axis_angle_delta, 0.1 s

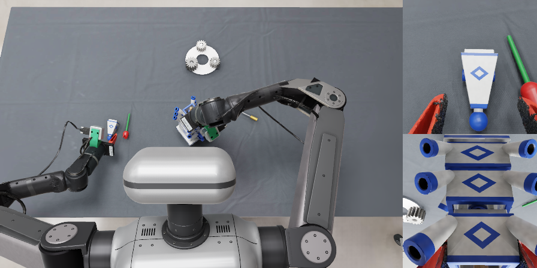R 402 -13 208, 34 25 -91, -59 80 0, 44. L 387 301 46, 78 -19 -60, -23 -97 1, 54. Camera 30 -19 1142, 31 -2 -95, -3 -100 1

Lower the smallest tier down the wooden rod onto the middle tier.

right position: 0.1 -0.2 -0.3; rotation: 0.00 0.16 -0.99 0.5; gripper: 0.0
left position: 0.0 0.0 0.0; gripper: 5.3
